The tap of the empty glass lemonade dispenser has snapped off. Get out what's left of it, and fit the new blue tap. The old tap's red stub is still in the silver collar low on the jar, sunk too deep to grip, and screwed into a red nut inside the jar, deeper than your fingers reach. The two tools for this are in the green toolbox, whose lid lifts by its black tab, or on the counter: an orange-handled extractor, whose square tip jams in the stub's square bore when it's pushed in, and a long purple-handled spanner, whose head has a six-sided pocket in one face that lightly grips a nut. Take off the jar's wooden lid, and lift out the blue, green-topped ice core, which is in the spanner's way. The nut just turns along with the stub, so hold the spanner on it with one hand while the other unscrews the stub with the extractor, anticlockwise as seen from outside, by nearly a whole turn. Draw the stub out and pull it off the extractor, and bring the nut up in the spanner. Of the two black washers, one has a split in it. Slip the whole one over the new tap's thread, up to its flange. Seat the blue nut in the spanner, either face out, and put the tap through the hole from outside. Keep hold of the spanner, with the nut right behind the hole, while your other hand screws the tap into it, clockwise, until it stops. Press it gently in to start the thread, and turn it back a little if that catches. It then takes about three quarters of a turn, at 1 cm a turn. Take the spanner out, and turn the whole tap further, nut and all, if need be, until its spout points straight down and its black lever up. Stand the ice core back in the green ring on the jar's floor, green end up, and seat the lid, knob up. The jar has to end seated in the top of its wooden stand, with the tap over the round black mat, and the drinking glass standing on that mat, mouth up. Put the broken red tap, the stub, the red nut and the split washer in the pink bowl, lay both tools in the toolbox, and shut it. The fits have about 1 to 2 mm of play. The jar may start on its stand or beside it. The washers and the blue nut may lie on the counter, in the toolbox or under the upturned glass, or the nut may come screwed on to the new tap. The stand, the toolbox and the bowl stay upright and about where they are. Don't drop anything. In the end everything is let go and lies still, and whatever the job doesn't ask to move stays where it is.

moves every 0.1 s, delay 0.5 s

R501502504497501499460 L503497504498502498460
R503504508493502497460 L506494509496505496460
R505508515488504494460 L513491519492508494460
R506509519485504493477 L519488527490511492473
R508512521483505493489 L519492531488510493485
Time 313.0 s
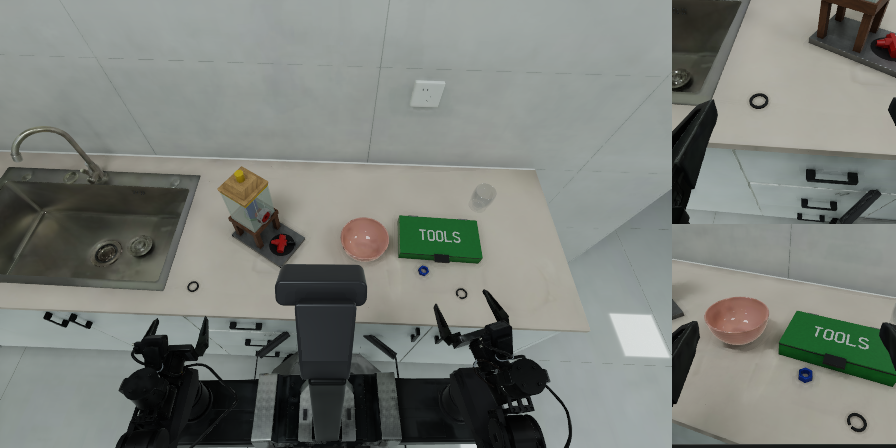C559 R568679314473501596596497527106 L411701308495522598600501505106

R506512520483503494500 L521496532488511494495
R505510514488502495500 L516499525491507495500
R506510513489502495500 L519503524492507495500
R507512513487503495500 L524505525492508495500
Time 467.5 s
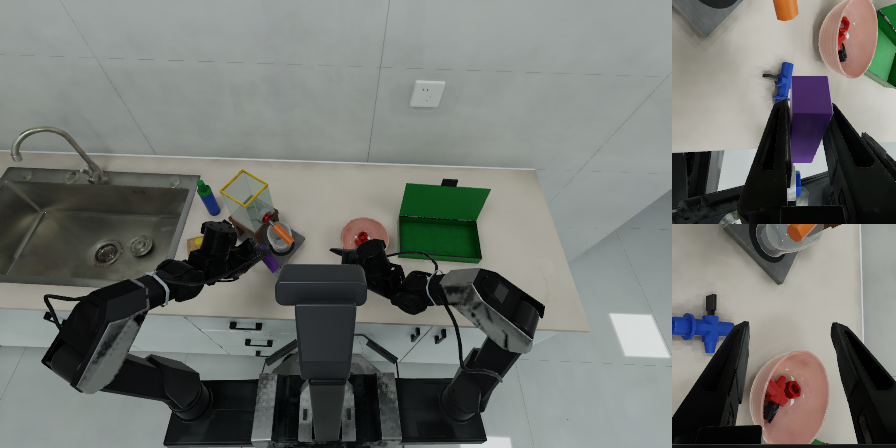C559 R496700346436554555508433574046 L457697348548571552572434523018

R483508516491507515500 L473527497481487501490
R482508516491507515500 L474527496481488500490
R483508516491507515500 L474527496481488500490
R482508515491507515500 L475526495481487500490
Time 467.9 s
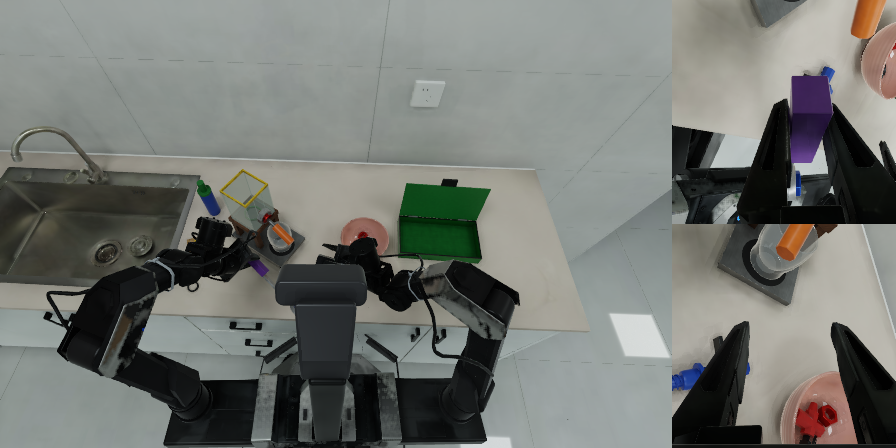C559 R490704351433548557530447580046 L447706348540582541568444547018

R482508516491506515500 L475526495481487499490
R482508516491506515500 L475526495481487498490
R482508517491506515500 L475526495481486498490
R481508516491505515500 L476525494482486498490
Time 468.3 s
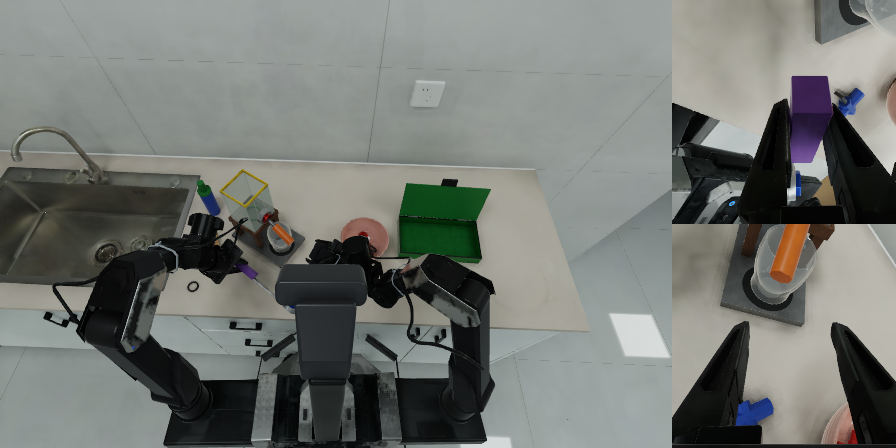C559 R483708358429540558549469581046 L437716348534591525558459571018

R488505510495503509500 L477524494482487497490
R496501505498501503500 L477524494483487497490
R500497502 L485516495488491498490
R500494502 L491516495491494498490
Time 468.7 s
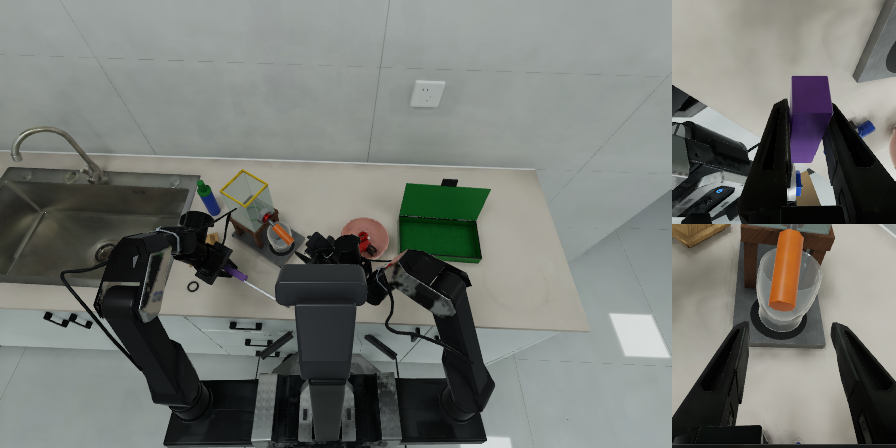C559 R477711363427533560560488579046 L429724348532594512545474585018

R500494501 L493516495493495498490
R500494501 L492518495492495498490
R500495501 L495513494494497499490
R500497501 L498511495496499499490
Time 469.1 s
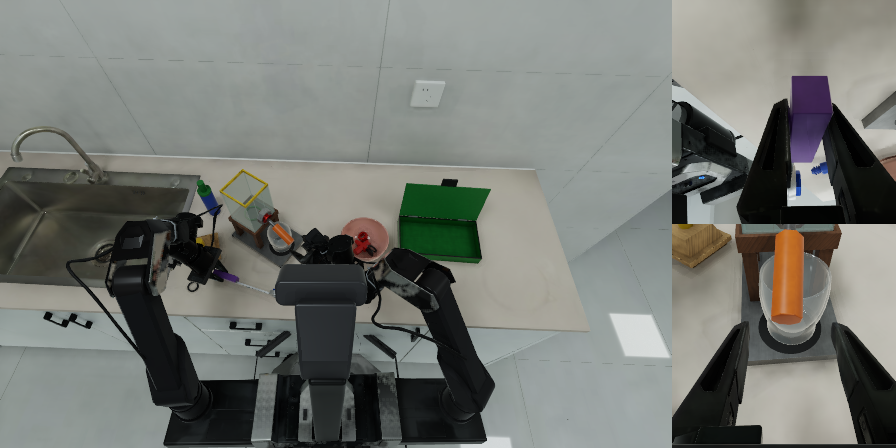C559 R473714366426531560563499578046 L420733348534594499529491595018

L500510494
L501510494
L501510493497500499490
L501507493497500499490
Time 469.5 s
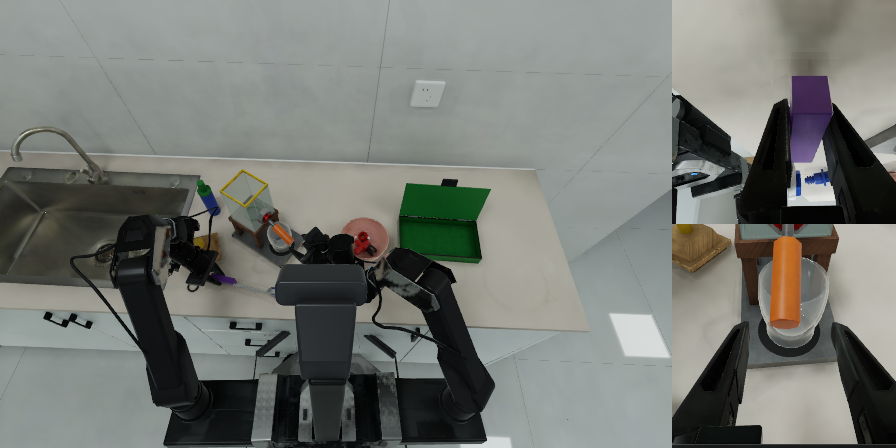C559 R473713366426530560563500578046 L418738347535593494524498597018

L501507493
L501508494
L501509494
L501506493497499499516
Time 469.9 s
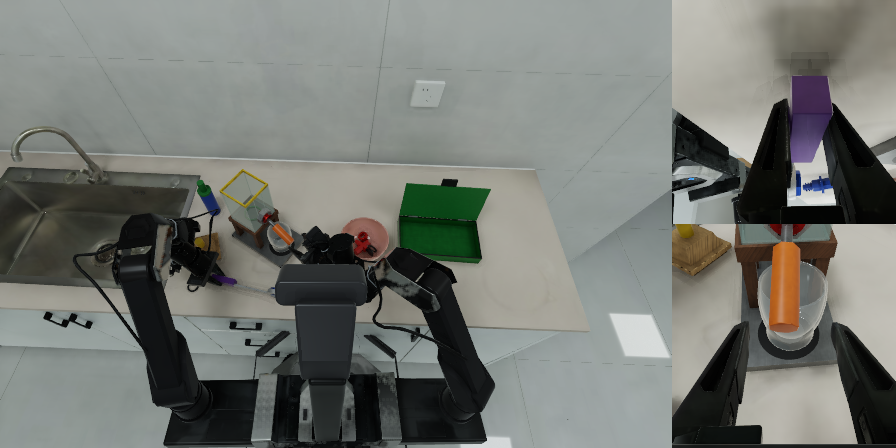C559 R473712366426529560563500578046 L417741348535593494523498597018

L501503493497499499516
L500502494498500500513
L500502495
L500502494
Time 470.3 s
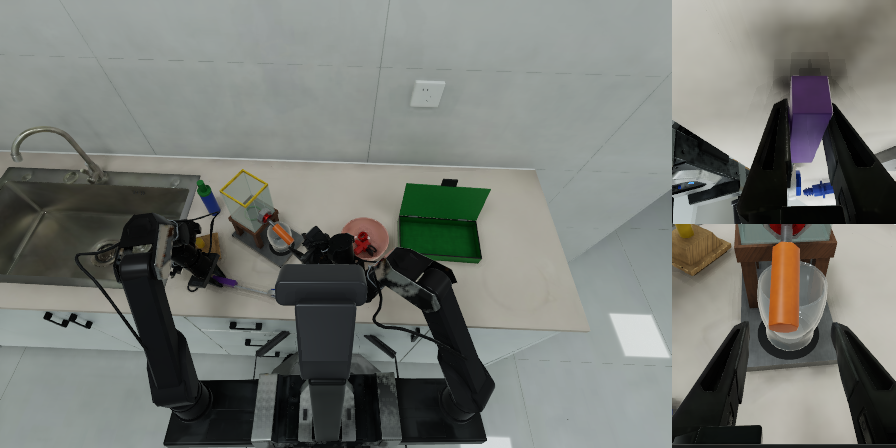C559 R473712366426529560563500578046 L417743348535593494523498597018

L500502494
L500501496
L500501498
hold
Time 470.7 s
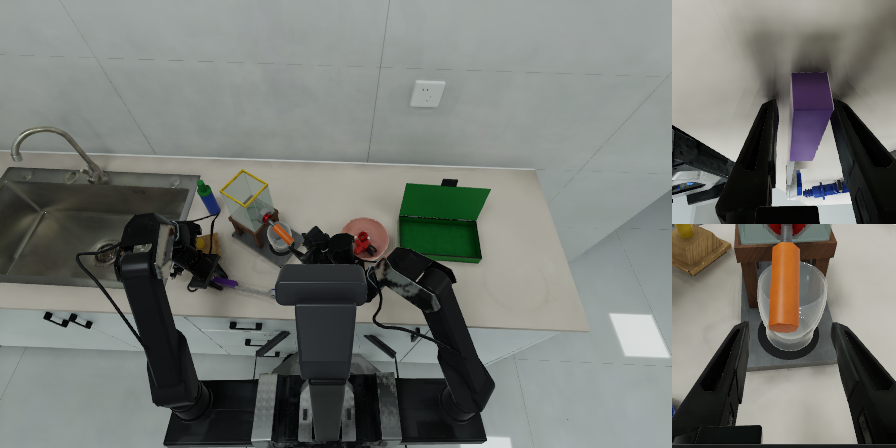C559 R473712366426529560563500578046 L417744348536593494523498597032

hold
hold
hold
hold
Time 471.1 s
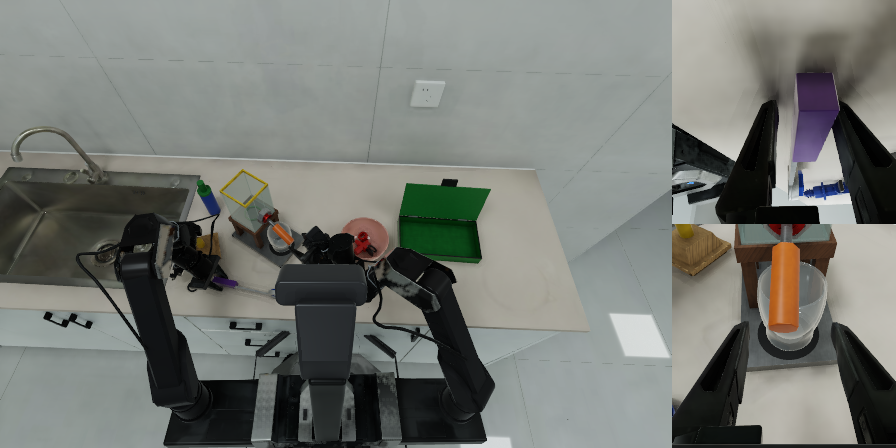C559 R473712366426529560563500578046 L418744347536593493523499597032

R492504503500502499500
R483508506500503499500
R479512508
R479518506498500498500
R484516508
R486513508
R491509504500500500460
R496506501500500499460
R499503499500500499468
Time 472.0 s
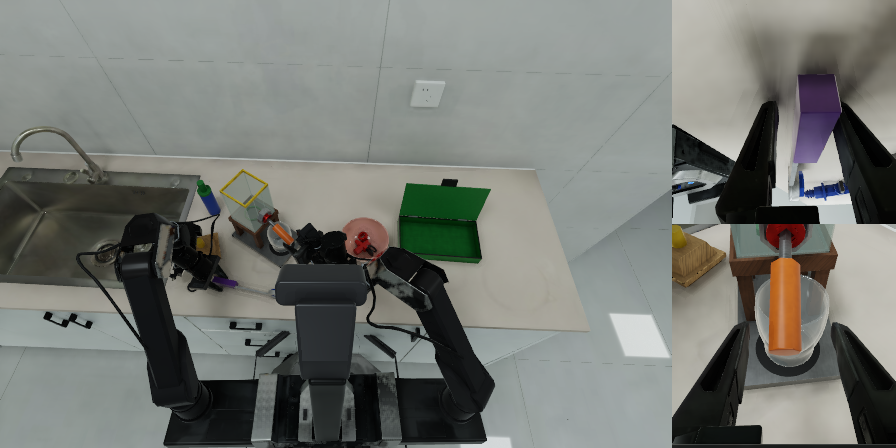C559 R468715371428529563565500576046 L418744347536593493523499597032

R499501499500500500479
R499501499500500500479
R499502499500500500479
R501499499499499497490
